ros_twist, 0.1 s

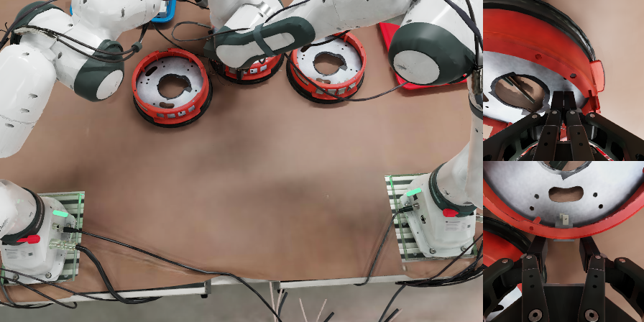R 399 -1 61, 0 0 -100, -43 -90 0, 42. L 568 -72 48, -11 -39 -92, 94 -33 3, 0. Camera -249 8 1085, 34 -2 -94, -7 -100 0

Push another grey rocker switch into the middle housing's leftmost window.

right_twist: {linear: {x: -0.030, y: 0.013, z: 0.004}, angular: {x: 0.00, y: 0.00, z: 0.00}}
right_gripper: {position: 0.042}
left_twist: {linear: {x: 0.000, y: 0.000, z: 0.000}, angular: {x: 0.00, y: 0.00, z: 0.00}}
left_gripper: {position: 0.000}
